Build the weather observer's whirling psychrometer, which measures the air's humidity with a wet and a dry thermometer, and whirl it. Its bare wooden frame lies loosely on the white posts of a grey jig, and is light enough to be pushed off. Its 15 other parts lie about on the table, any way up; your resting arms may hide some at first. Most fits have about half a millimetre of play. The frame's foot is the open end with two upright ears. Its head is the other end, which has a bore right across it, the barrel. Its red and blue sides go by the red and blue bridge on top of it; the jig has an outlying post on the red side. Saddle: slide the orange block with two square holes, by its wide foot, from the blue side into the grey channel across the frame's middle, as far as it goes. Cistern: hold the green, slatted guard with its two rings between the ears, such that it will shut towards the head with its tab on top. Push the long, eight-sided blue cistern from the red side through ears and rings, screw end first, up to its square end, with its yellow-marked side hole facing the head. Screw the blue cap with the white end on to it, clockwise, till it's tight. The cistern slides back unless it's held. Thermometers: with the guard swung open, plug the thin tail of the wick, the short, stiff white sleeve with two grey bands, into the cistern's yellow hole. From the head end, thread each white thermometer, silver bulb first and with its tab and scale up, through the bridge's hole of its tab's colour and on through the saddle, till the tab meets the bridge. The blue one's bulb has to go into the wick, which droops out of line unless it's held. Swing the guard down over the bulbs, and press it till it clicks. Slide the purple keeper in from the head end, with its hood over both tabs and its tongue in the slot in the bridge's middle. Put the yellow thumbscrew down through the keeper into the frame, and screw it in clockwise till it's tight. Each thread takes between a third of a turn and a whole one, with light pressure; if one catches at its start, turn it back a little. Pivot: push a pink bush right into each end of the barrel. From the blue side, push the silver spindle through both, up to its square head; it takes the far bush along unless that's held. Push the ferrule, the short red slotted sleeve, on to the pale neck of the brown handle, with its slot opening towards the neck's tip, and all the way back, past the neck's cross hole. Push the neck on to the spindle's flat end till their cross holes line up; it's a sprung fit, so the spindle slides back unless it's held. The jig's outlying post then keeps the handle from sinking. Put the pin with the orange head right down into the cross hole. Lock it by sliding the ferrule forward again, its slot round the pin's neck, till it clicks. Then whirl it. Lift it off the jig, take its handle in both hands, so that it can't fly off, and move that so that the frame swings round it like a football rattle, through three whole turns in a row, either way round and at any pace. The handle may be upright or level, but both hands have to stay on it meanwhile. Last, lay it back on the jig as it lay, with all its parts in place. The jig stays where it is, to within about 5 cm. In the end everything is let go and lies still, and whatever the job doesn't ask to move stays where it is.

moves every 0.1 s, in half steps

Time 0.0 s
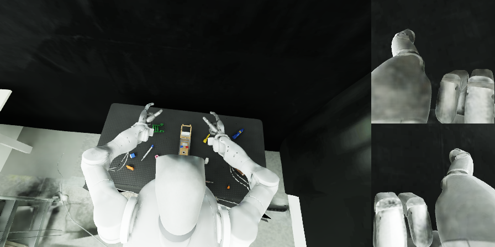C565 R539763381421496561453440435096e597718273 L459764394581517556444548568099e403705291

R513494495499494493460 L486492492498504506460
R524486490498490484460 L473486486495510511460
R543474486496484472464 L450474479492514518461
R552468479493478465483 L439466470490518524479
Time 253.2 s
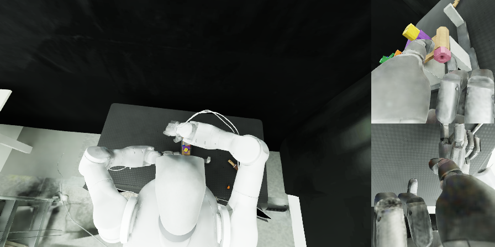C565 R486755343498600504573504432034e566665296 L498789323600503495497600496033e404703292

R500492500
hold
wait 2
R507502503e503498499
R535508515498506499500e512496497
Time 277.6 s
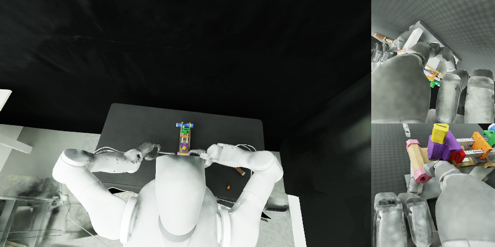C565 R511789325405516526503421561019e591694288 L463789328550587498500502600015e390688284

L509510499
hold
hold
hold
L502500501499496497490
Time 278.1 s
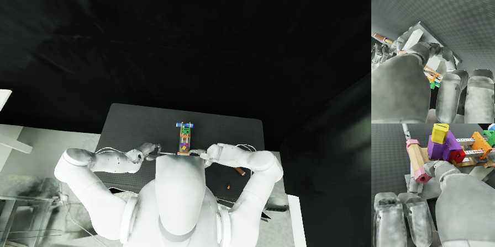C565 R511789325405516526503421561019e591694288 L464790328550586499500502600015e391689285

L506498502499494497490
L504500502
hold
hold
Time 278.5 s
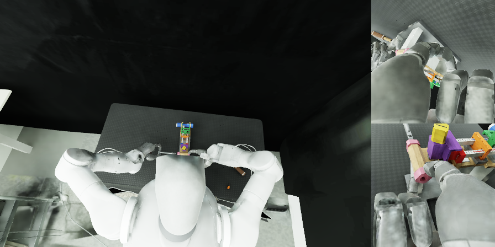C565 R511789325405516526503421561019e591694288 L464790329551586499498502600015e391689285

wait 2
L507500499
L513500499
L511500500
hold
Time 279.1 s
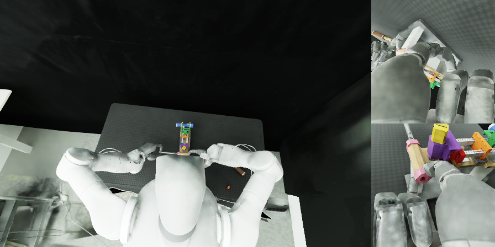C565 R511789325405516526503421561019e591694288 L466790329551586499498502600015e392689286

hold
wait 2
L504500500
L512498498
L514498497
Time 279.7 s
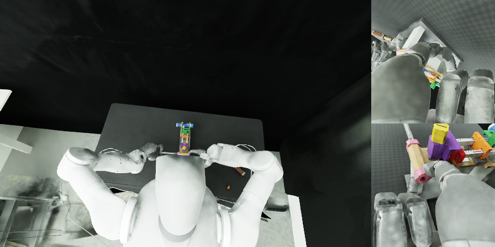C565 R511789325405516526503421561019e591694288 L467790328551586499497502600015e392689286

L513500499502500501490
L506500500
hold
hold
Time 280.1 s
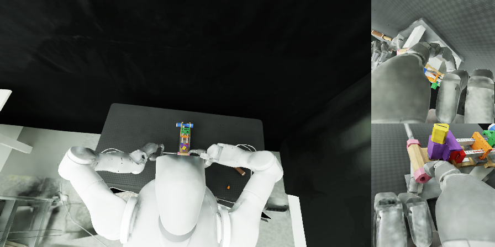C565 R511789325405516526503421561019e591694288 L469790329551586500497501600014e393690287

hold
L507500499
L513500499
L516500498
L513500499
